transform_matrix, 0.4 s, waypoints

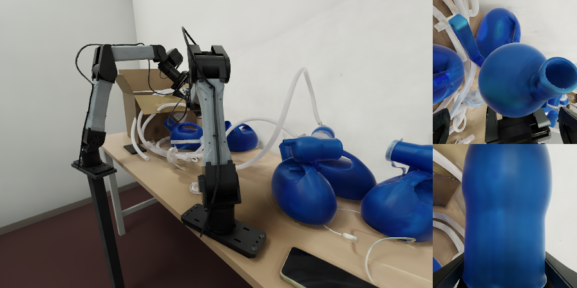R 449 75 228, 89 43 -13, 41 -66 63, 55. L 438 148 288, 37 -64 -67, 21 -65 73, 97. Camera -312 -514 333, 78 54 -30, 57 -82 0
right matrix: -0.187 0.407 0.894 0.449 0.614 -0.662 0.430 0.075 0.767 0.630 -0.127 0.228; gripper: 0.055
left matrix: 0.905 0.207 0.371 0.438 0.411 -0.650 -0.640 0.148 0.109 0.732 -0.673 0.288; gripper: 0.097

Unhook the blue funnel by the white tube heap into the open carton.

right matrix: -0.180 0.374 0.910 0.448 0.607 -0.685 0.402 0.071 0.774 0.625 -0.104 0.229; gripper: 0.014
left matrix: 0.893 0.184 0.412 0.440 0.425 -0.649 -0.631 0.150 0.151 0.738 -0.658 0.303; gripper: 0.098
